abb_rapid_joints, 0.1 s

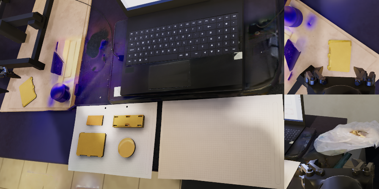R joints 44 -62 -106 138 40 -21 -18, 296 -342 177, 78 20 -59, 25 -97 1, 89. L joints 149 49 18 -43 -2 -39 -53, 390 742 73, 15 -6 -99, -60 79 -14, 83. Camera 150 -208 716, 26 50 -83, 15 -87 -48
T_ROB_R: MoveAbsJ [44.2,-62.2,-105.7,137.5,39.9,-20.7,-17.5], vmax, fine, tool0;
T_ROB_R: g_MoveTo 89.4;
T_ROB_L: MoveAbsJ [148.7,48.5,17.6,-43.1,-1.6,-38.5,-53.3], vmax, fine, tool0;
T_ROB_L: g_MoveTo 82.6;

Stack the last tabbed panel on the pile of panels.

T_ROB_L: MoveAbsJ [149.1,49.8,17.3,-45.0,-2.3,-36.9,-51.0], vmax, fine, tool0;
T_ROB_L: g_MoveTo 82.7;
